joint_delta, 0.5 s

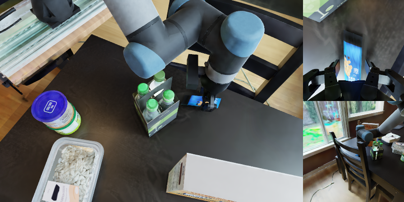R joints -186 -52 94 -132 -90 139, 664 64 24, 0 0 -100, -57 82 0, 50. Camera 712 -258 576, -27 34 -90, 76 65 1

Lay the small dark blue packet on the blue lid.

R500503502497500500501
